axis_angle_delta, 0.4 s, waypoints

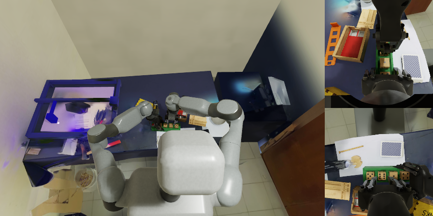R 510 -36 82, 0 0 -100, 6 100 0, 38. L 514 17 27, -3 -45 -89, -100 6 1, 54. Camera -87 24 1347, 50 0 -86, -1 -100 -1

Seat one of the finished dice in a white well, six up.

right position: -0.2 0.0 -1.7; rotation: -0.08 0.96 -0.26 0.5; gripper: 0.0
left position: 0.0 0.0 0.0; rotation: 0.83 0.29 0.47 0.1; gripper: 1.3
